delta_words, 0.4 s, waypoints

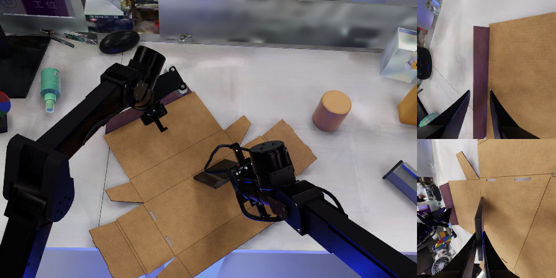R 107 769 365, -35 77 54, 43 64 -64, 9. L -88 807 572, 8 88 46, 54 35 -76, 35. Camera 857, 6 86 51, 100 -7 0

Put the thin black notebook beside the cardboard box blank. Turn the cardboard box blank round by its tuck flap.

R right 6 down 24 near 11 ccw 1 open 23 L right 7 up 30 near 28 tipnear 2 ccw 3 tipright 2 open 9
